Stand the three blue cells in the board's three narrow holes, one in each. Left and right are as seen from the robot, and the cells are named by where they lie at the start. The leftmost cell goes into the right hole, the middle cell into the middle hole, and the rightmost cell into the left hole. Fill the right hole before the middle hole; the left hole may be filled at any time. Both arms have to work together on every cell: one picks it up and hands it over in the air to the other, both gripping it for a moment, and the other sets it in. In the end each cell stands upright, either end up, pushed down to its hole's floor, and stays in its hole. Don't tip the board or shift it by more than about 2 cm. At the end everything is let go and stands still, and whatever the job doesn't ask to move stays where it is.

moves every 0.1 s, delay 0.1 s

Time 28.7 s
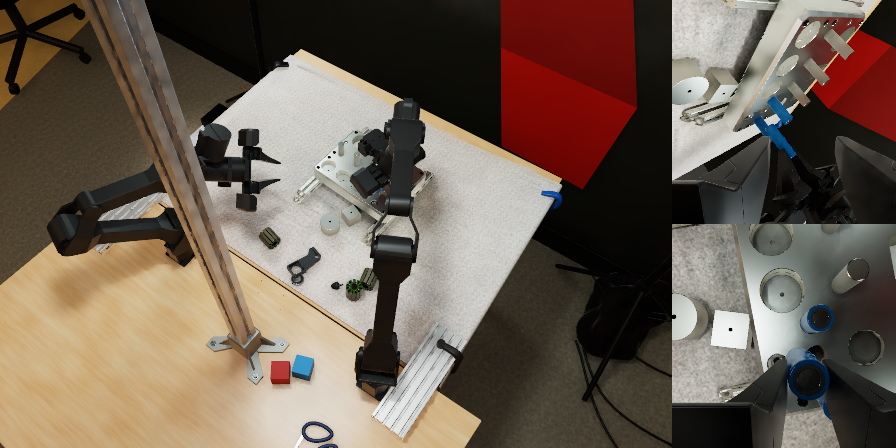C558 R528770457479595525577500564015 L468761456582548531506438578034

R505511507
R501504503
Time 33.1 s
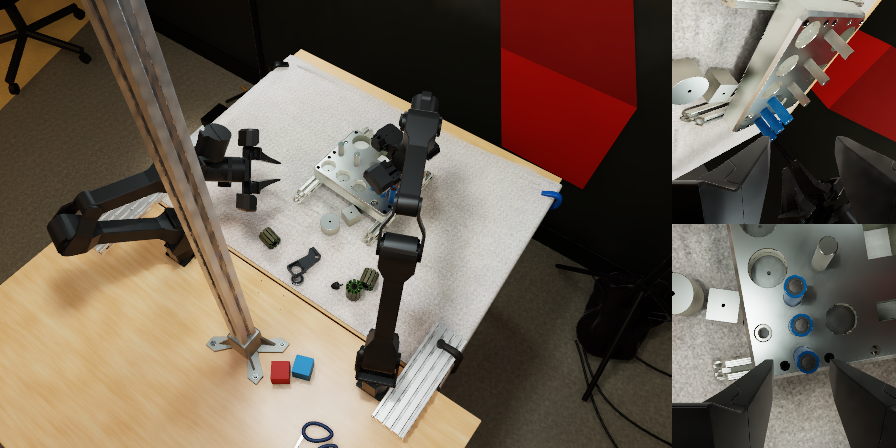C558 R534762454479595524577501564029 L468761456582548531506438578034

hold
hold
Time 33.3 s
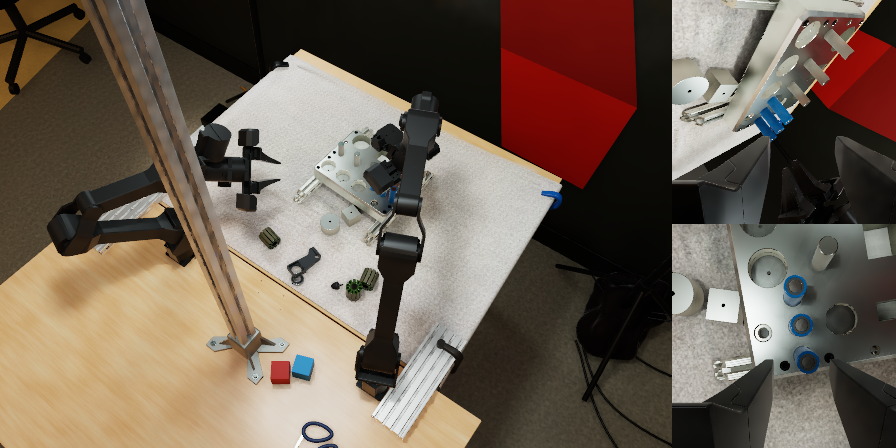C558 R534762454479595524577501564029 L468761456582548531506438578034

done
